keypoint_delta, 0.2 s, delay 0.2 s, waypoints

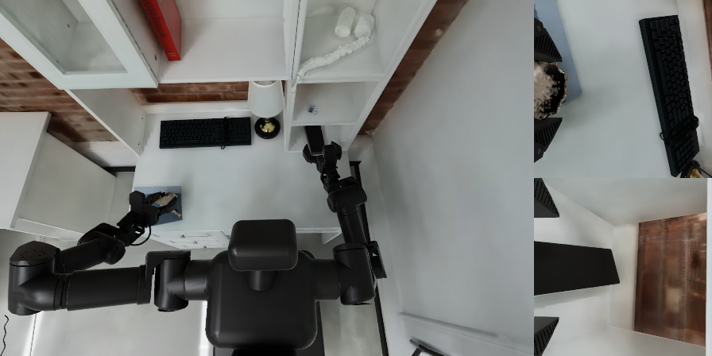R 220 1091 579, -11 44 89, 99 0 13, 108. L -438 1103 327, 19 71 68, 96 1 -28, 66. Camera 1154, -1 94 35, 100 1 0

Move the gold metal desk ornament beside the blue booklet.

R500500500 L479515497430499526505500486
